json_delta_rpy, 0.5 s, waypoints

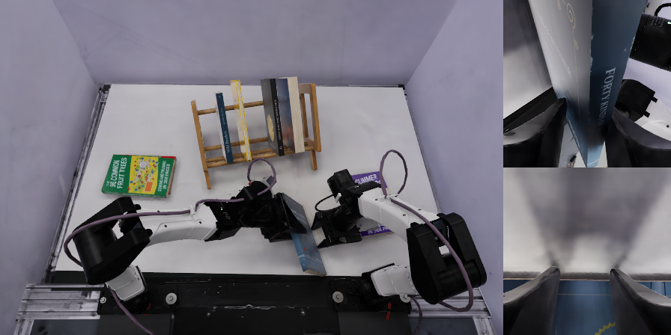R 167 -189 12, -2 12 -99, -97 -23 -1, 50. L 151 -112 107, 18 -80 -57, 13 -55 82, 34. Camera -157 14 953, 51 -1 -86, -1 -100 0

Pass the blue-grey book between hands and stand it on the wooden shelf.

{"right": {"position": {"x": -2.3, "y": -3.7, "z": -3.2}, "rotation": {"roll": -1.5, "pitch": 0.1, "yaw": 0.0}}, "left": {"position": {"x": 0.5, "y": 9.6, "z": -16.7}, "rotation": {"roll": 5.5, "pitch": 0.5, "yaw": 1.4}, "grip": 0.35}}
